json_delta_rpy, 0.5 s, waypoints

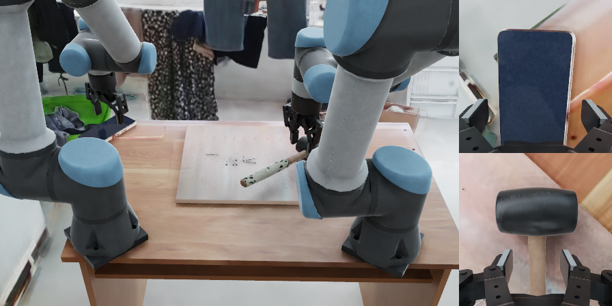R 273 -145 83, 1 0 -100, -75 -66 -1, 46. L 427 398 48, 0 1 -100, -56 -83 -1, 85. Camera -791 -2 837, 80 3 -60, 4 -100 0

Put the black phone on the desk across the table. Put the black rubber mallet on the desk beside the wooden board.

{"right": {"position": {"x": 2.4, "y": -1.3, "z": -38.9}, "rotation": {"roll": -0.1, "pitch": 0.7, "yaw": -2.0}, "grip": 0.54}, "left": {"position": {"x": -7.5, "y": 5.2, "z": -34.1}, "rotation": {"roll": 0.0, "pitch": 0.0, "yaw": -0.1}}}
